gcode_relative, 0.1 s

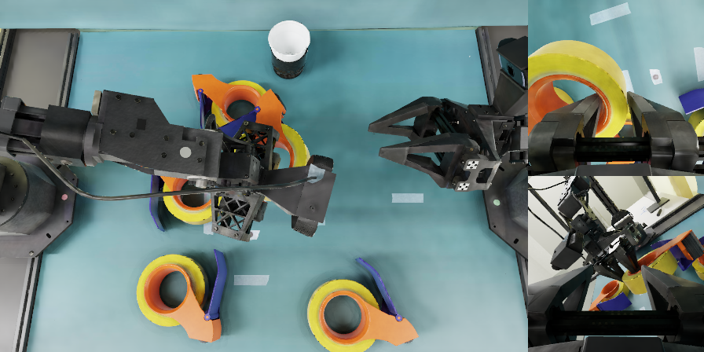R 36 -140 249, 0 100 2, 81 1 -59, 54. L -2 21 141, 8 -22 -97, -95 27 -15, 26. Camera -135 -4 679, 28 4 -96, 1 -100 -4

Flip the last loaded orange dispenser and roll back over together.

T1 G91 G1 X0.0 Y0.0 Z0.0 A0.0 B0.0 C0.0 S54.7
T2 G91 G1 X-0.7 Y-0.3 Z-6.8 A2.6 B-0.4 C-3.0 S0.0
